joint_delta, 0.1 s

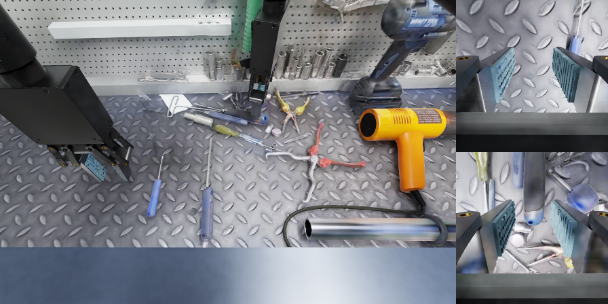R joints 22 100 -32 105 106 -26, 502 -69 63, 0 0 -100, 95 -33 0, 36. L joints -38 48 -103 56 -108 113, 310 215 76, 0 0 -100, 2 -100 0, 38. Torso joints 108. Base. Head 0 55. Camera 112 0 422, 57 1 -82, 0 -100 -1

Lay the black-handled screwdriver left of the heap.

R497499497498500497502 L500500500500500500502 B500500500 E500500
